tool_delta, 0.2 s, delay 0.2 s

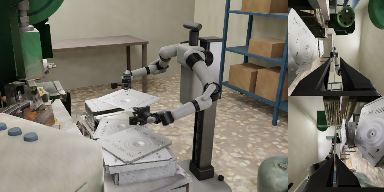R -123 641 1882, 0 1 -100, 0 100 1, 2. L -54 644 1525, -68 -5 73, 3 -100 -4, 25. Camera 695, 0 34 94, 100 0 0

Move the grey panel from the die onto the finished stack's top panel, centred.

R507508492501504498498 L498501468500500500502
